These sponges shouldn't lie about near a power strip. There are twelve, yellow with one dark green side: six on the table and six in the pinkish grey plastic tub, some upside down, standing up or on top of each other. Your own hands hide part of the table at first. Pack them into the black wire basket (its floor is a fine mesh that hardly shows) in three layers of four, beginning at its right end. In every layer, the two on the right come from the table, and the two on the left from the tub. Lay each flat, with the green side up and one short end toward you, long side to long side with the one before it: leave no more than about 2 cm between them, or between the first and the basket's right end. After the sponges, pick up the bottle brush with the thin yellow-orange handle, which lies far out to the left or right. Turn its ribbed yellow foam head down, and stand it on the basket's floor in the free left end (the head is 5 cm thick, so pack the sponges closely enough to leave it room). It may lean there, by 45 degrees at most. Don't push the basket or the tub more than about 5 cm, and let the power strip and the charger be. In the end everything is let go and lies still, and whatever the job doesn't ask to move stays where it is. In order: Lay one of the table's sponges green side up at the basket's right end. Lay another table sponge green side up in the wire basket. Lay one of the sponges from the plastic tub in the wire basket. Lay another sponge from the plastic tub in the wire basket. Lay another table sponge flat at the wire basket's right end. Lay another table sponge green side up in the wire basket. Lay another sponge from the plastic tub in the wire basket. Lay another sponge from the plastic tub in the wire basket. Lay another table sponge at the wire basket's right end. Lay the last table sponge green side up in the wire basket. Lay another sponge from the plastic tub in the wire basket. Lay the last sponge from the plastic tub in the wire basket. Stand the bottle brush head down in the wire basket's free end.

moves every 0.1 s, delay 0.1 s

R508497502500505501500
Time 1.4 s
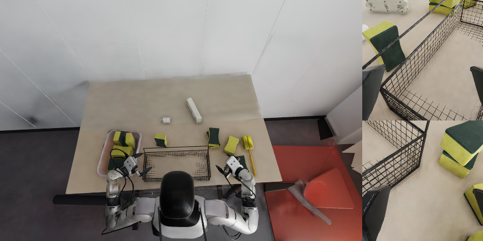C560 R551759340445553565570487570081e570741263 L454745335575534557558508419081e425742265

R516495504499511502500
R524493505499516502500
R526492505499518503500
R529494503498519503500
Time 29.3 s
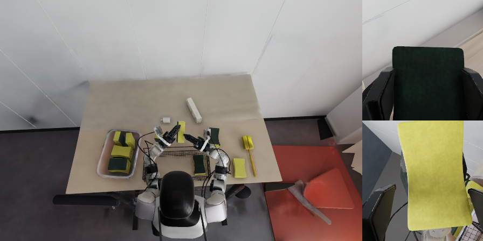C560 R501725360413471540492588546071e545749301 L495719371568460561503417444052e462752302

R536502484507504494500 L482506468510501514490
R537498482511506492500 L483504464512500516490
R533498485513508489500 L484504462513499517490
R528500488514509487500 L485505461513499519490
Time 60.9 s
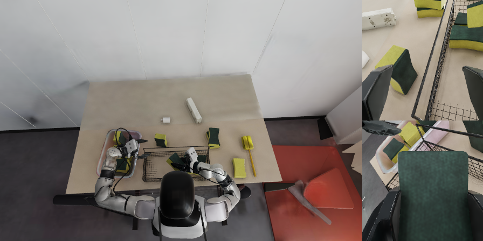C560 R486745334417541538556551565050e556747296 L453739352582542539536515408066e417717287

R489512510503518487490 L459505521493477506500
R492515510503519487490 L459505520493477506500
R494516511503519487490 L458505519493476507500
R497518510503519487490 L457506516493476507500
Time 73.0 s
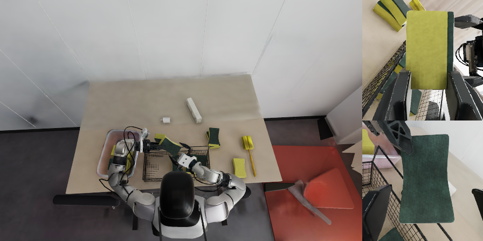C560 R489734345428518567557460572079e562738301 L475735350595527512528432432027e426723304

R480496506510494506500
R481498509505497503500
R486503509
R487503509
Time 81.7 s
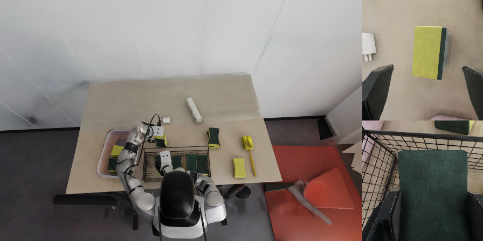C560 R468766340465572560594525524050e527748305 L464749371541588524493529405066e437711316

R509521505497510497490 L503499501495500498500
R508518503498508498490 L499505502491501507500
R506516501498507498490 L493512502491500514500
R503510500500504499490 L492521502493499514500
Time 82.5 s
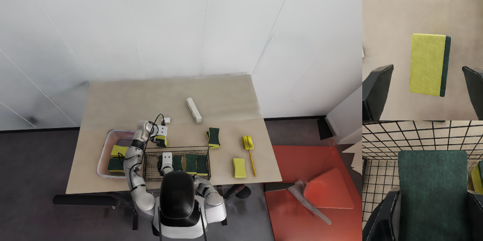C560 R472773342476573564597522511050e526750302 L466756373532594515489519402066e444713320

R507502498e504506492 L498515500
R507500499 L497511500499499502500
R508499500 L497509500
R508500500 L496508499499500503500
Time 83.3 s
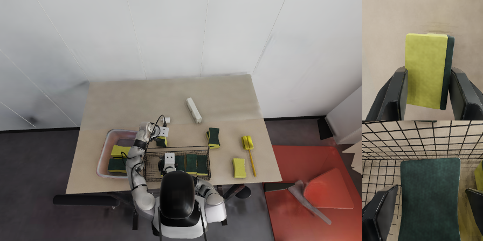C560 R474773341476573564597522511067e528752300 L466760373529595514489518402031e446714321

R499501499 L496504499499499501481
L497503499500499501481
L498502499500500501481
L499501499e499496500
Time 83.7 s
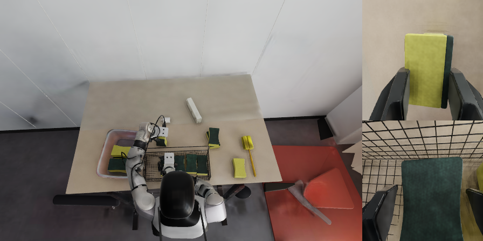C560 R474773341477573564597521511067e527752300 L465761373529595515490518402030e446714321

hold
hold
hold
hold
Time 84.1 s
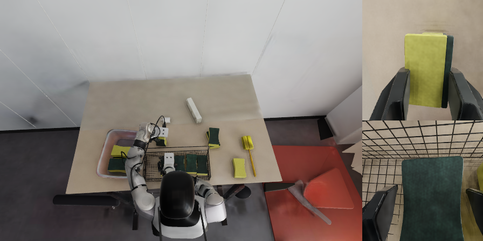C560 R474773341477573564597521511067e527752300 L465761373528595514489518402030e445714320

hold
hold
hold
hold
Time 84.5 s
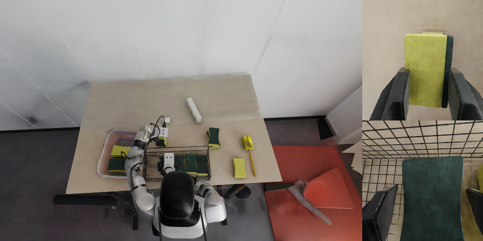C560 R474773341477573564597521511067e527752300 L465761373528595514490518402030e445714320

R501493499501500501505 L500493500
R502486499503500501505 L500487500500500498490
R503478499506497504505 L503478499501500494490
R506474500508495506500 L507470499502499489490
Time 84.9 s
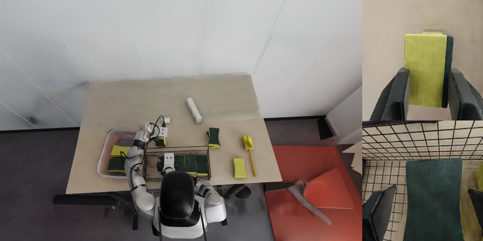C560 R474770341475571566597522512072e528752300 L464759373528595514490517402029e445713320

R505473500510491510500 L514468499503497484490
R503476498510488512500 L519471498503497481490
R503480495510486512500e527504492 L522473496502496480490
R501480493511484512500e527503490 L523476495501495479490
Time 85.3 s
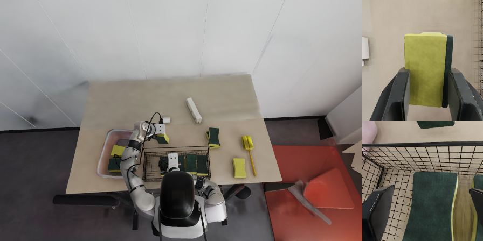C560 R476762340461560570592530526074e535752300 L467750372543589518498520402029e440711318

R502479492512484512500 L525476493499495478490
R502478490512484511500 L526475492499495477490
R501478486512483511505 L527473491497495477490
R501478484513483512505 L526471490496495478490
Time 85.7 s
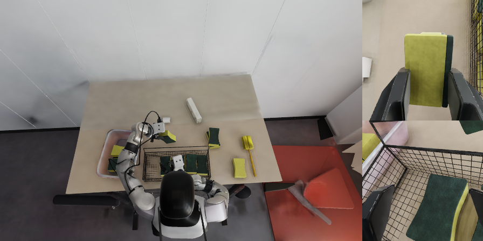C560 R476756336439544566579537548075e546752296 L474744370562576520511517402029e436711316

R502478482514484511500 L526470489494496478490
R502476481514484511500 L525469488492497479490
R503475479515485510500 L524469486490498479490
R505475477516485509500 L523470485489499480490
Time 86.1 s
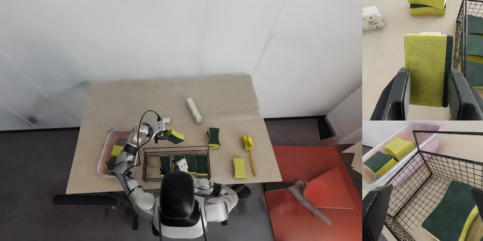C560 R477748329420523556560537571078e557749291 L483734365579559517520502402029e435712314

R508472478518486508500 L523473482487501481490
R511470479519487507500 L521477481485501482490
R516468484521490506500 L520483479484503484490
R520467489523493504500 L519488477484505485490
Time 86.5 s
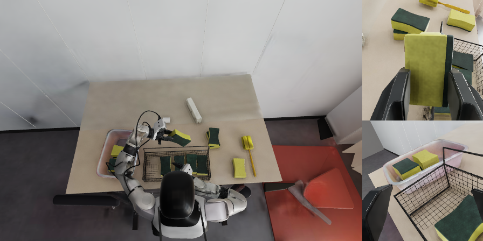C560 R481739321411506545545524586078e565744285 L490728359589545509519481404029e435713314

R524470497524496501500 L518494477483505487490
R526472502524499499500 L518498477482506489490
R528479508523503496500 L517502477483506491490
R528484511523506494500 L516506478483506491490
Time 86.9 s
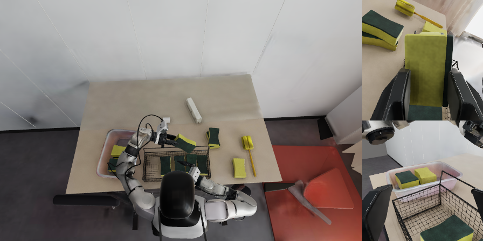C560 R488732321410496543543502590078e572737281 L495729353593536496512461409029e435715315

R527490514522509492500 L514508479483505492490
R526494516520510491500 L514508481484506493490
R525496515519511490500 L512507482486505494490
R526498514518511489500 L511508484486505495490
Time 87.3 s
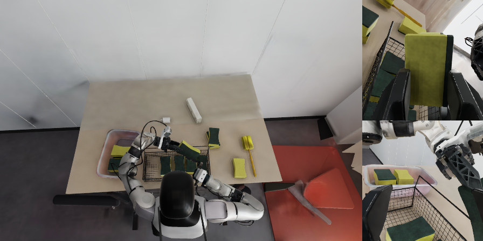C560 R498728325414492551551474582078e576730276 L500734345595526483502440420029e437720315

R525500512517511488500 L507504490491503496490
R523501512516511488500 L505498495496502497490
R516500509511508492500 L502496498
R514502507509507492500 L502496499
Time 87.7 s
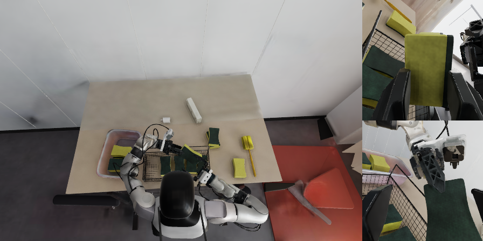C560 R505729328419493558555456571078e578725273 L501736342595524479500434425029e438722315

R513503506508506492500 L502496499
R513504505508506492500 L502496499
R510503505506505494500 L501496499
R510504504505504494500e502489501 L501497500
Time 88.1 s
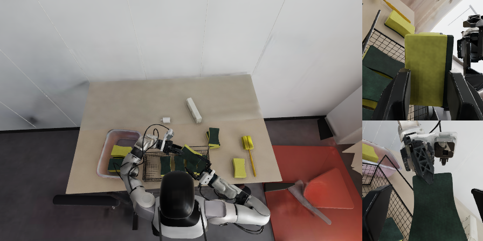C560 R508730329423493563556446563078e578723272 L502736342595523479499433425028e438722316

R510504503505504494500e502488501 L501498500
R510506502504505494500
R510507502504505494500
R508505503503503495500
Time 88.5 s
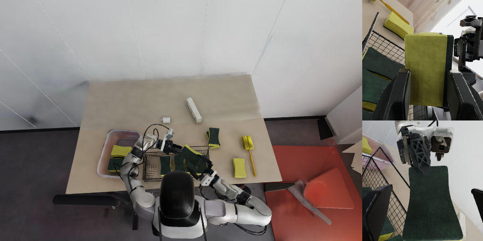C560 R511731329425494566556439557078e578720271 L502735342595522479499434425028e438722316

R505503503502502497500
R504501503
R503502503
R503502502
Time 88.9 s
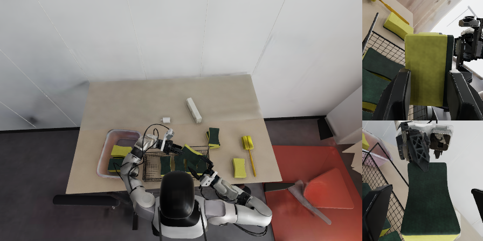C560 R512731329426493567555437555078e578720271 L502735342595522479498434425028e438722316

R503502502
R503502502
R502501502
hold
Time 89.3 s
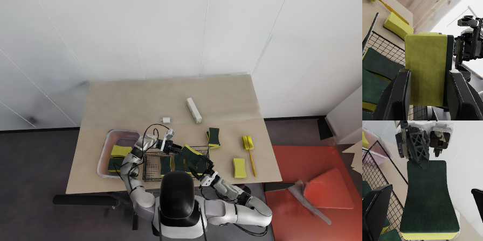C560 R512732330426494567555437554078e579720271 L502735342595522478498434425028e438722316

hold
hold
R499503503498502497500
R497507506496505495500
R494510513495506494500
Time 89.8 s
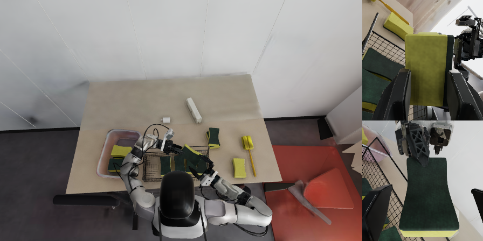C560 R512732330427497569554436554078e578720271 L502735342595522478498434425028e438722316

R493512518495506495500
R495512514495504497500
R494511510495502498500
R492507509496501499500
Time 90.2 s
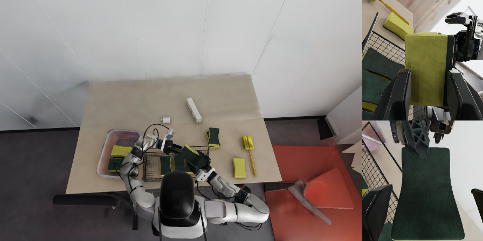C560 R510735336432503573554435553078e577725275 L502735342595522479498434425028e438722316

R490504510
R494505506
R494504504
R495503505499501499500
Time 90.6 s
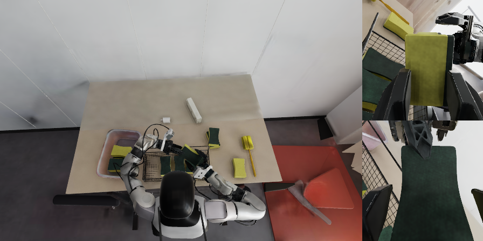C560 R508736339432505573554436554078e576729278 L502735342595522479498434425028e438722316

R493501506
R495502504
R493500503
R493500504499500499500
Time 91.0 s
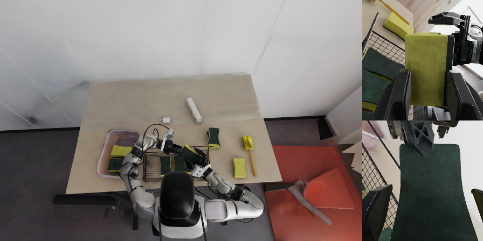C560 R507737341433506574554436554078e575731280 L502735342595522479498434425028e438722316

R494500504
R496500501499499500460
R497499498500499501460
R497498498500499501471
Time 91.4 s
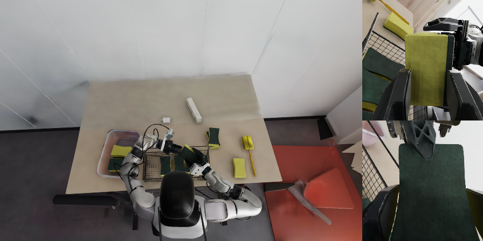C560 R505737342434507574554435554050e574732281 L502735342595522478498434425028e438722316

R498498499500499501485
R498498499500499501485
R498498499501499501485
R498498499
R498498499
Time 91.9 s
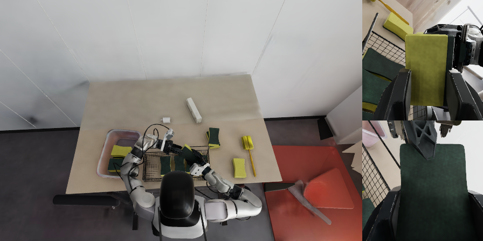C560 R505737342434507574554436555050e574732281 L502735342595522478498434425028e438722316

R498498499
R498498499
R498498499
R499498499
R499498500 L500500500501500500522
R499498500 L500500500501500500522
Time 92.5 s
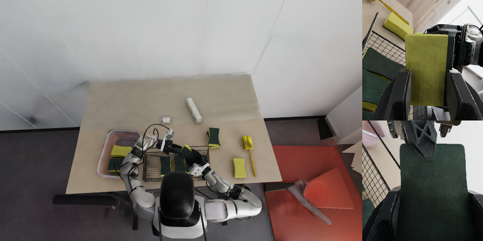C560 R505737342433507574554436555050e574732281 L502735342595522479498434425033e438722316

L500500500500500500515
R502502501
R502502501
R502502501
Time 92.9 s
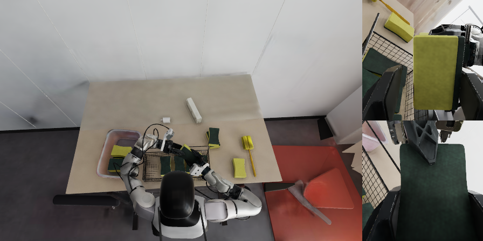C560 R504736341432506573554436555050e574732281 L502735342595522479499434425048e438722316

R501502501
R506501495 L493498501500499499500
R511501490 L487497502500498498500
R514501488497502505490 L477494505501496497500
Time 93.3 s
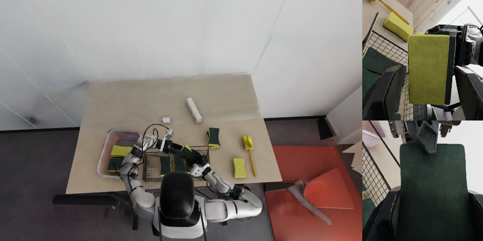C560 R507738340434508574554436555050e575731279 L500735342596521479499433426048e436722314

R514500489495504510490 L471492507503494496500
R513504494492507513490 L469492508506490495500
R511506497491508515490 L471493507509487495500
R508509500489509516490 L478491504513486494510
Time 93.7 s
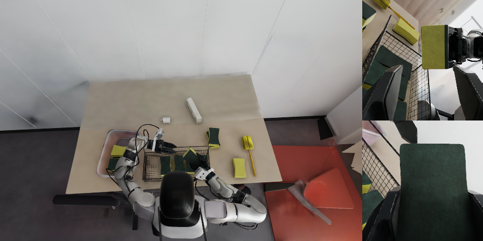C560 R511740337438507578563446555050e576729274 L490734345598518489504436424048e431722310

R508513501488510515490 L484489504515486495510
R507516500487511515490 L487489503517486495522
R507518499486511514490 L486489502517485496517
R506518499485512514490 L483488502518485497515
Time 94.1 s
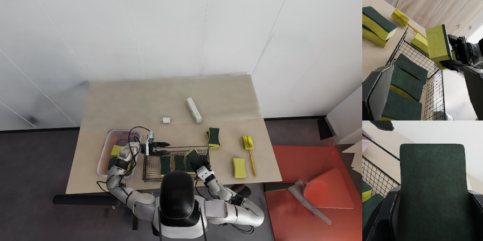C560 R514743338448506585580469551050e574734270 L482734346598514513518449416073e423723298

R505518499484512513490 L481486502518485499508
R503518499484512512490 L477486501518485500500
R502518500484513511490 L475486500518485501500
R503517501483513509490 L473485500518486502500e492494469
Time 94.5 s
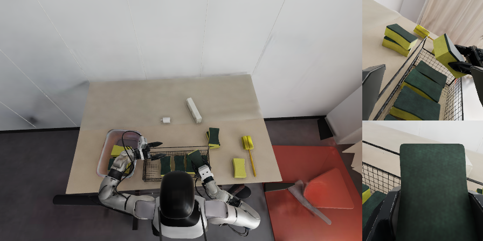C560 R517749339462515591591489540050e571739269 L473733345594512533535464414081e418722286

R503516501483513507490 L473484500518486503500e494495471
R503515500483512504490 L472485500518487505500
R503513501483512502490e492510520 L473485499517488507500
R501509499488507500490e497504516 L483486501513493505500
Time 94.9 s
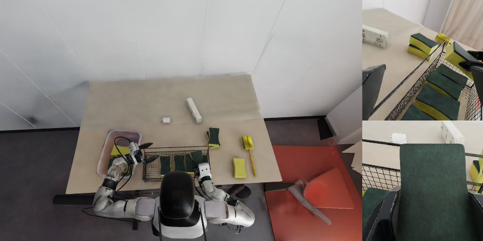C560 R519753340476529593597501525050e568744272 L463731344586509550551479417081e416721276

R498506497489504499490 L486488500511495505500
R497505496490504499490 L485492498509495505500
R496502497490503499490 L483496496507494505500
R498502497493502499490 L490495498506496504500
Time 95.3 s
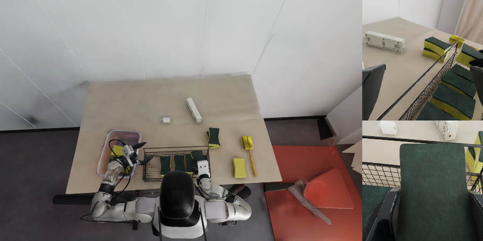C560 R518754340482538591598502519050e566745278 L458729344582508556557489418081e416720272

R497501497495500499490 L492495498505497503500
R497499498496500500490 L492497497503497503500
R497498499496500500490 L491499496503496503500
R497498498496500500490 L492498496503497503500
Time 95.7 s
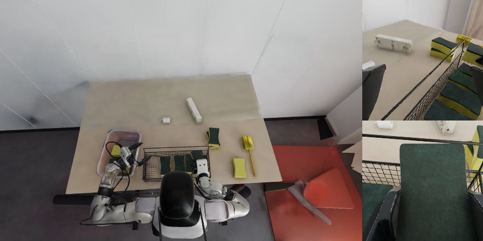C560 R518753340484544589599501517050e565746282 L455728343580508560560495421081e416720269

R497498498497500500490 L492498496503497503500
R496498498497500500490 L492498496503497503500
R497499499 L495499497502498502500
R497501499 L498500499
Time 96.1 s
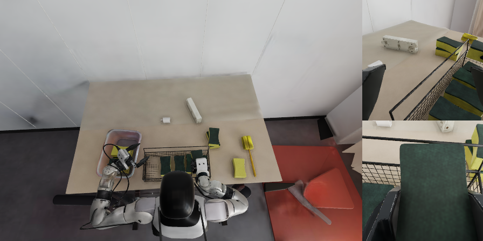C560 R518752340485547587599501516050e564746285 L452727342577508563564500423081e416721266

R498501499
L499502499
L499502499
L499502499
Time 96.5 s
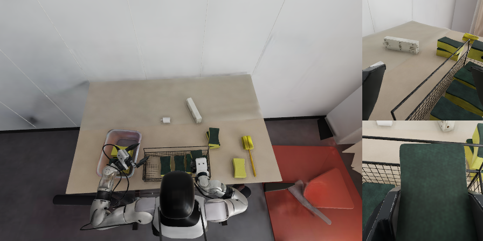C560 R518752340485547587599501516050e564746286 L452727342577508563564500423081e416721265

hold
hold
hold
hold
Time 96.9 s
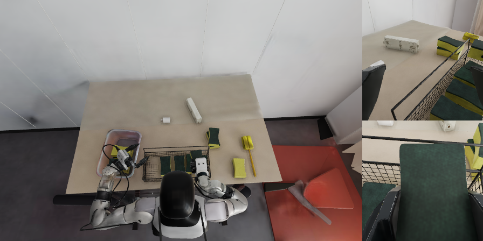C560 R517752340485547587599502516050e564746286 L452727341577508564564500423081e416721265

hold
R505511503497503500490
R509520507494507499490
R508517506495506500490
R507516505496506499490
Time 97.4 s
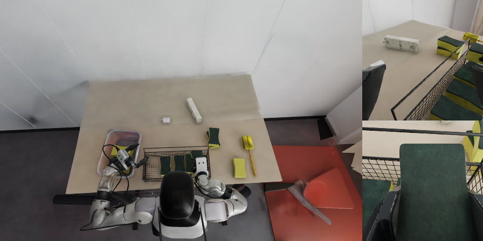C560 R518756341488551585599502513050e563747285 L452727341577508564564500423081e416721265

R508516504496506499490
R507515503496505499490
R507514501497504499490
R505512501497503500490
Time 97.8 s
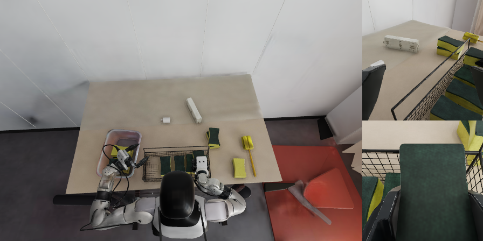C560 R521761342494555583600501507050e562748285 L452727341577508564564500423081e416721265

R505510501497502500490
R504509500
R504509499
R504506500
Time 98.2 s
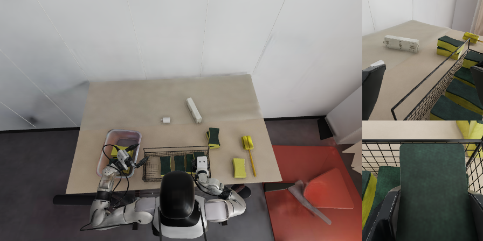C560 R522766342495558581600502505050e562748283 L452727341577508564564500423081e416721265

R500502501501500499516
R496500500501500499516
R496500500501500500510e493506499
Re495505498
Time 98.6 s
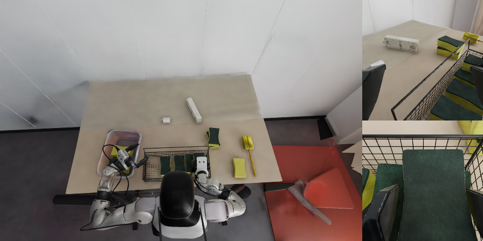C560 R521766342495558581600502505064e562749283 L452727341577508564564500423081e416721265

R502499501
R503499501
R502499500
R502499500
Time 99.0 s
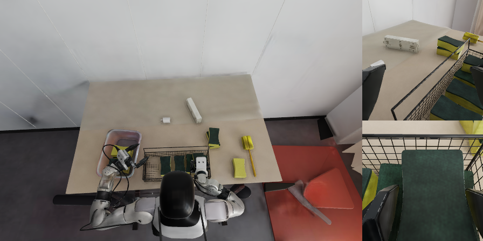C560 R520766342495558581600501505064e561750282 L452727341577508564564500423081e416721265

hold
hold
hold
hold
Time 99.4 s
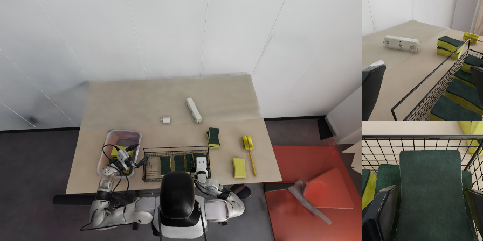C560 R521766342495557582600501505064e561750282 L452727341577508564564500423081e416721265

R500493499
R500487498502500500500
R499476497503499501500
R500468497505498501500
R510469505505496501505
